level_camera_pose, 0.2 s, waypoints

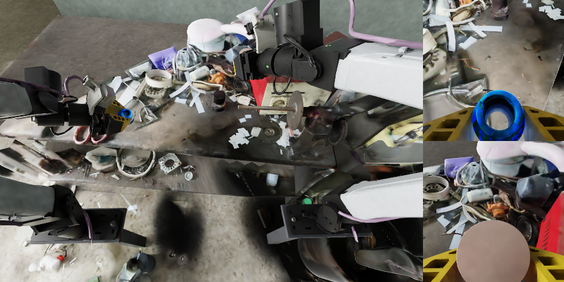R 100 340 452, -39 55 74, 89 1 46, 43. L -244 455 358, 77 52 39, 44 1 -90, 37. Camera 547, 1 85 52, 100 -1 0
R525585363461555574589501546043 L439614340577552539544501410037

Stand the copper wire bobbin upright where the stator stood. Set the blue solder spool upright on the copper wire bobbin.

R515585361458553573587500550000 L442614338579552531538498407000
